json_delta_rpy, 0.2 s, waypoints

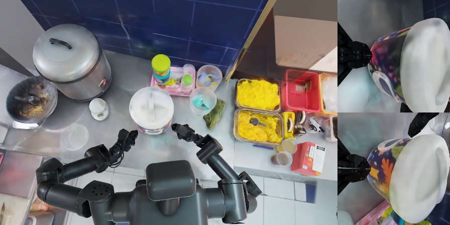R 416 -52 113, 52 52 -68, 82 -54 21, 0. L 387 189 96, 63 -38 -68, -51 -86 2, 0. Camera 67 3 1452, 31 -2 -95, -3 -100 1

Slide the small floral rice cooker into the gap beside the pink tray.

{"right": {"position": {"x": 9.0, "y": -4.8, "z": -4.6}, "rotation": {"roll": -1.6, "pitch": -1.4, "yaw": 2.0}}, "left": {"position": {"x": -10.9, "y": -15.9, "z": -4.0}, "rotation": {"roll": -2.4, "pitch": 1.2, "yaw": 4.0}}}
